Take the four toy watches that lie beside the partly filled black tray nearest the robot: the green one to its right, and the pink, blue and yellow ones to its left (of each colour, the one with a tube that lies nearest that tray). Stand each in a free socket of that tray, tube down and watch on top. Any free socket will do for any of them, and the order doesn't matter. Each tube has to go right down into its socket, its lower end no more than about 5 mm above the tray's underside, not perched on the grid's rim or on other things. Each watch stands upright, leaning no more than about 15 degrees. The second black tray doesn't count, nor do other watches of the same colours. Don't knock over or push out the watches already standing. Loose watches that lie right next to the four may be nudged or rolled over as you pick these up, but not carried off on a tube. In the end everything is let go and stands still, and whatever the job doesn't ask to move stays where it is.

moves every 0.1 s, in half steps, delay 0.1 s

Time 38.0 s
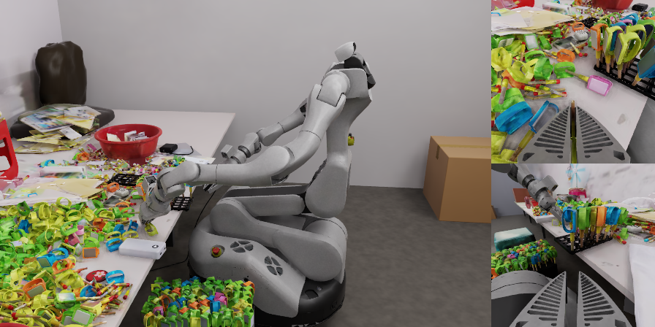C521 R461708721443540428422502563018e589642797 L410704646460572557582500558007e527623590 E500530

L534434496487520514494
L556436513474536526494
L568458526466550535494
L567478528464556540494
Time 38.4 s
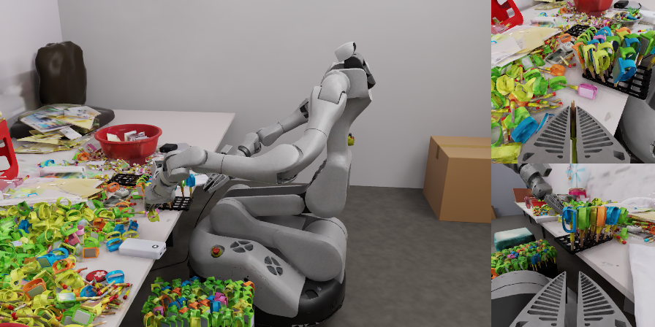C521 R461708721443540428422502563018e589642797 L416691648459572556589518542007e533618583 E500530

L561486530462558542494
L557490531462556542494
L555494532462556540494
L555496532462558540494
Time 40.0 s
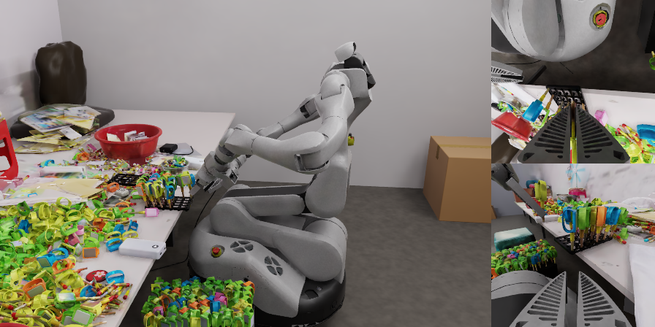C521 R461708721443540428422502563018e589642797 L454688672450572548459529414007e547604572 E500530

L492510571474546533494
L457504567479538529494
L434494551488520522494
L436492546499506511494e461552537
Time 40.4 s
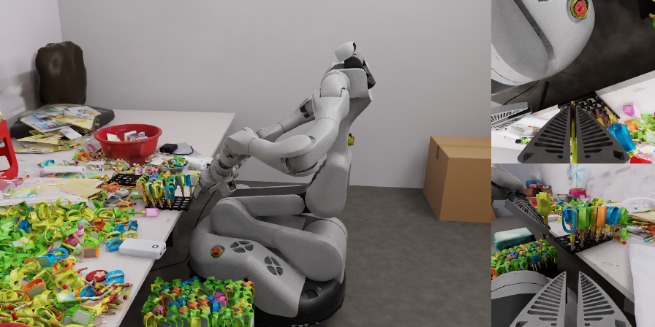C521 R461708721443540428422502563018e589642797 L454695684451572550431503428007e539608576 E500530

L460506533e477544528
L479516521
L490512509
L493500504
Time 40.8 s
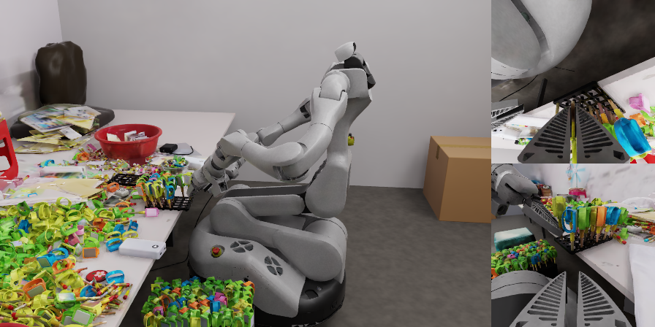C521 R461708721443540428422502563018e589642797 L448698689450570550430501429007e534615581 E500530

L496496501
hold
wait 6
L500506500
L500510500
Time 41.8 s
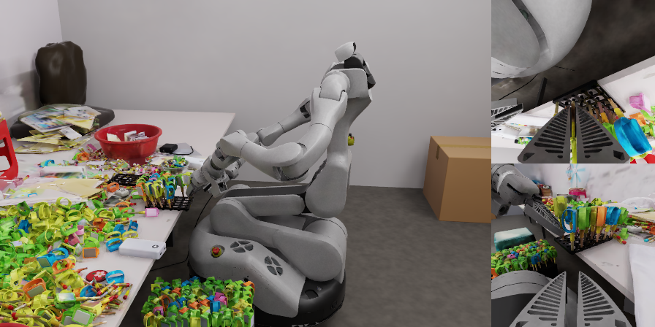C521 R461708721443540428422502563018e589642797 L447698690449570551430501429007e534616581 E500530

L502512499
L502512501
L502514501
L502512501
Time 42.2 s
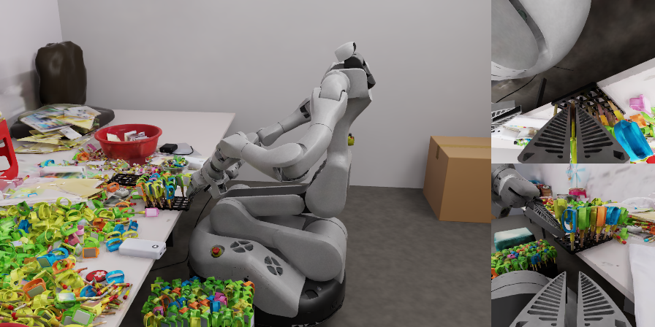C521 R461708721443540428422502563018e589642797 L447699690449570550430500429007e534616582 E500530

L502510501
L502508501
L502508501
L502508501
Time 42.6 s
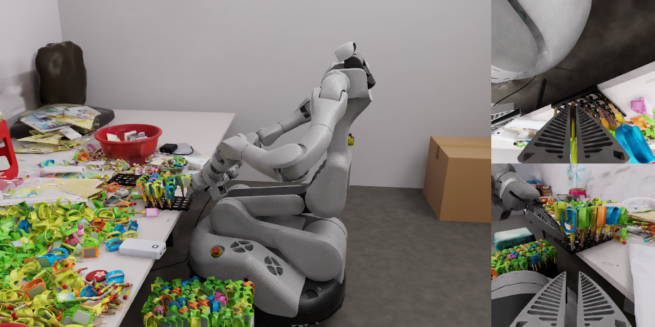C521 R461708721443540428422502563018e589642797 L447701690449570551430500429007e534617582 E500530

L502508501
L502508501
L501508502
L501512502
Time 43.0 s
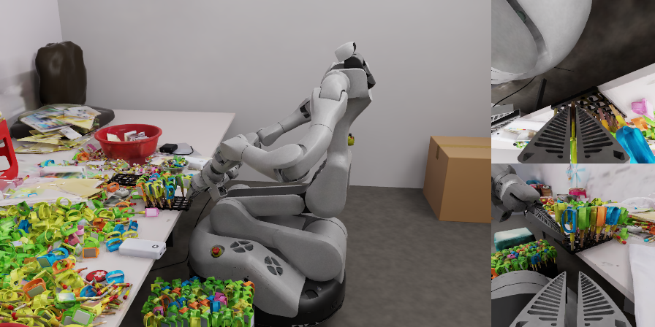C521 R461708721443540428422502563018e589642797 L447702690449570551430500429007e534617582 E500530

L502514499
L501510502
L501508502
L501506502
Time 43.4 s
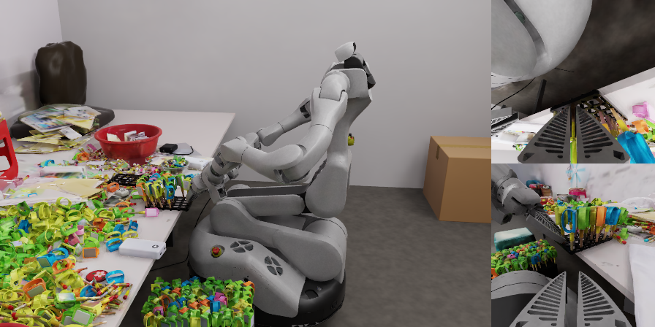C521 R461708721443540428422502563018e589642797 L447704689449570550430500429007e534618582 E500530

hold
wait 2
L501502502500500500514
L502502501500500500514
L502502499500500500512
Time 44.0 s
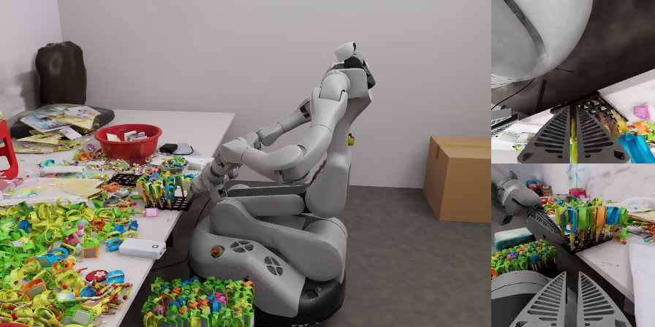C521 R461708721443540428422502563018e589642797 L447704690449570551430501429013e534618582 E500530

L503500497
L519496480
L535492465
L556484448519492488500
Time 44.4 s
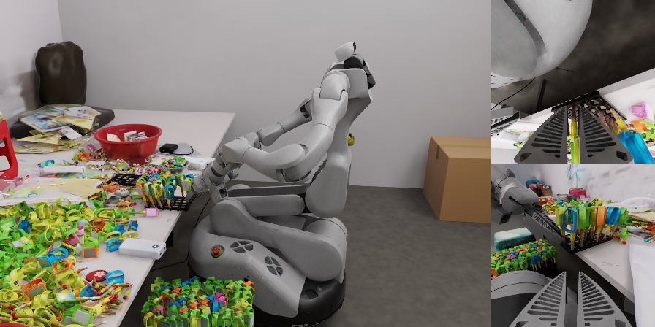C521 R461708721443540428422502563018e589642797 L448702688449569551430501429019e537615580 E500530

L568476440541484477500
L566494433552480464500
L559504431559478453500e595506468
L530514431561476446500e570548483
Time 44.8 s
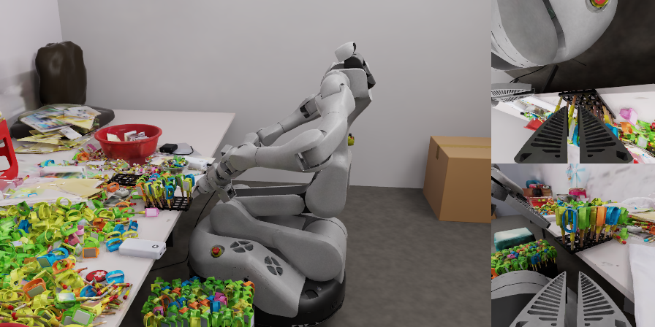C521 R461708721443540428422502563018e589642797 L455692679452558566440533427019e548603572 E500530

L510520441560474441500
L471496452555474444500
L459488460550476444500
L450482465546474443500
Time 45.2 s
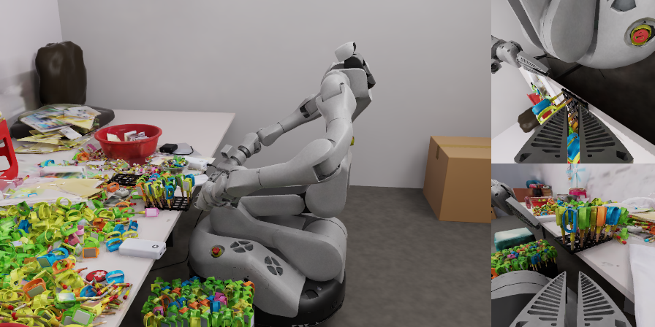C521 R461708721443540428422502562018e589642797 L457695668461545580477579444019e553610571 E500530

L445476470544470443500
L447480476541468440500
L452486479538466439500
L453484482533464440500
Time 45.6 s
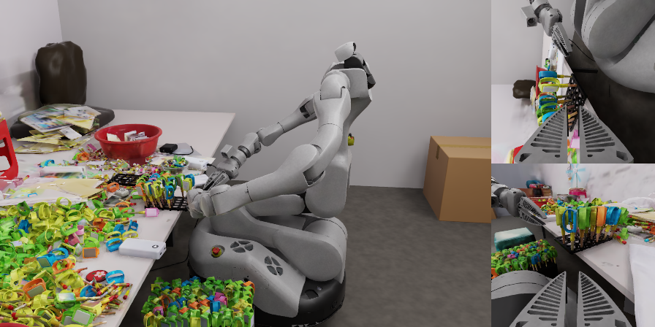C521 R461708721443540428422502562018e589642797 L448692662460537584527592473019e545616576 E500530

L460494485528466446500
L475504486516476462500
L477508486515472460500
L470502490524462445500
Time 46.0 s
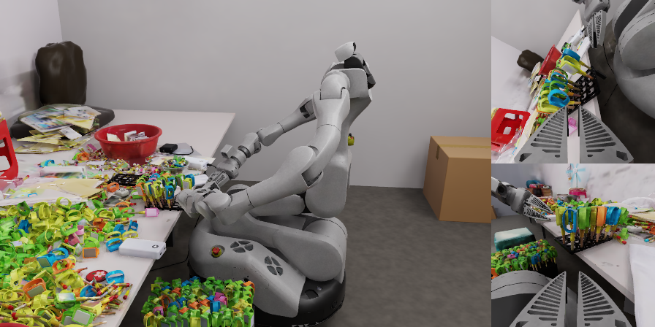C521 R461708721443540428422502562018e589642797 L440689660453535581560580500019e543617577 E500530

L472512489524456439500
L472512491522452439500
L478518496522452439500
L477518499522450441500
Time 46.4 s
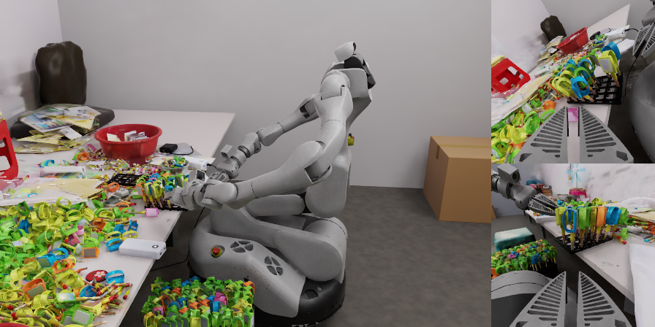C521 R461708721443540428422502562018e589642797 L430688658443541571580546538019e547612574 E500530

L471512500523446443500e516510497
L470510503524446445500e508530506
L467506508528444448500
L457494509528442454500
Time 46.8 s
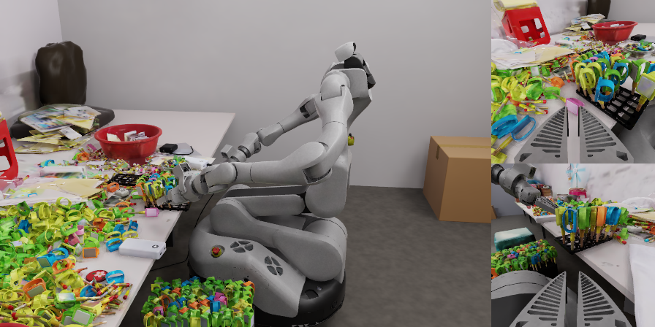C521 R461708721443540428422502562018e589642797 L423690656437554555568505573019e549614574 E500530

L447490511527442459500
L442490517528444461500
L444500523525456470500
L448510528520466477500
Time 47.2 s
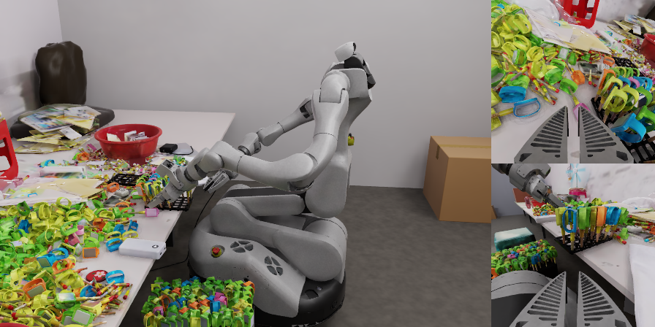C521 R461708721443540428422502562018e589642797 L414692657435565539529474592019e542627583 E500530

L470506519511482488500
L487494514504496499500
L500496506
hold
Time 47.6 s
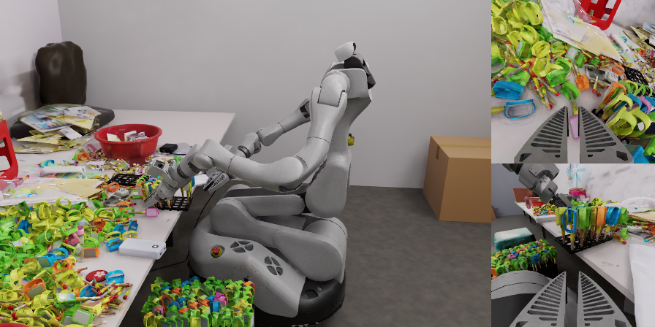C521 R461708721443540428422502563018e589642797 L408693659436568536517466593019e537632590 E500530

hold
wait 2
L480506510498500501500
L462516520494502502500
L455514524492502502500
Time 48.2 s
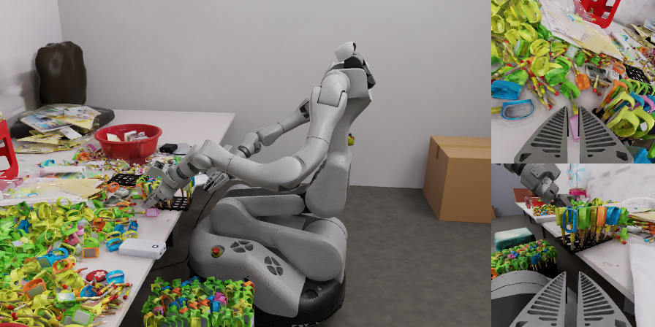C521 R461708721443540428422502562018e589642797 L407695661436568535517468593019e535632591 E500530

L458512519492502502500
L467514516
L472518512
L479520508
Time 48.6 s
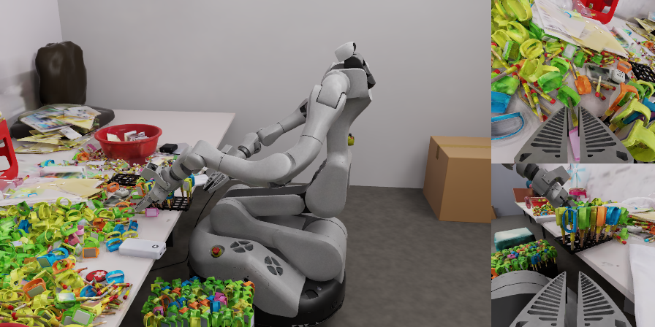C521 R461708721443540428422502562018e589642797 L400700664436570533519473594019e528631596 E500530

L485516506
L489512505
L491508505
L495504504
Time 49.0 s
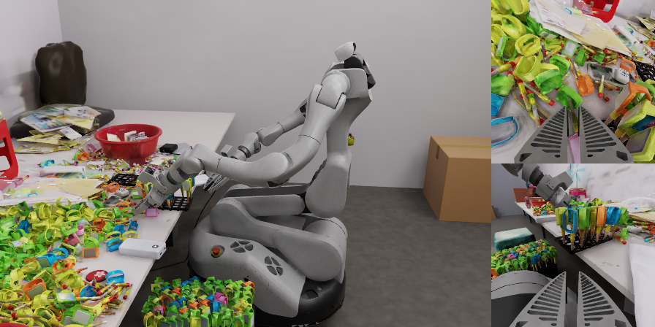C521 R461708721443540428422502562018e589642797 L398703665436569533519472594019e526632599 E500530

L496500501
hold
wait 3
L497502503
L493506504
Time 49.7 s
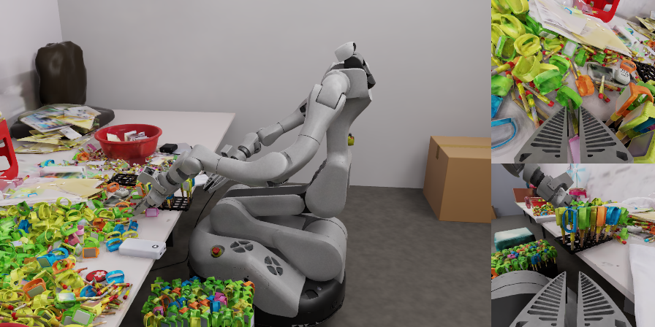C521 R461708721443540428422502562018e589642797 L397704666436569533519472594019e525632599 E500530

L493506504
L495504504
L499504502501500502481
L500502500500500500481
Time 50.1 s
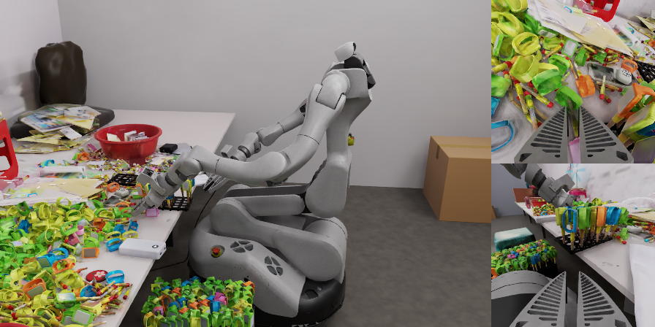C521 R461708721443540428422502562018e589642797 L396705666436569533519472594013e524632600 E500530

L502504499500502500494
L502502501500502500494
L515500487500500500494
L529496477
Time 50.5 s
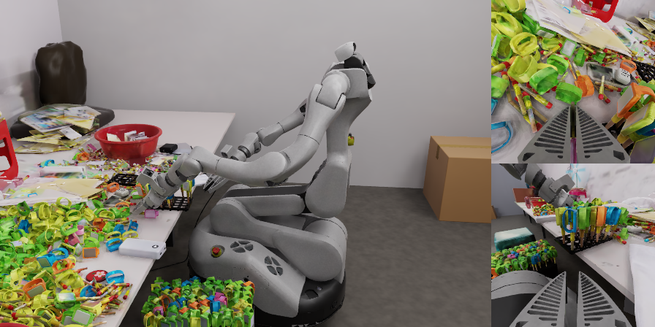C521 R461708721443540428422502562018e589642797 L396705666436568534520472594006e525631599 E500530

L546478464496502501494
L557462452494506502494
L555458459475526514494
L551460468457544525494
